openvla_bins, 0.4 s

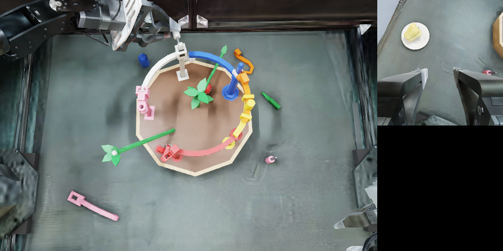R 256 181 470, -46 38 80, -39 -90 20, 34. L -31 -194 592, 84 -9 53, -49 30 82, 12. Camera 718, -1 -22 -98

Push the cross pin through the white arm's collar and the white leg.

128 128 128 128 128 128 140 128 131 128 128 128 128 0
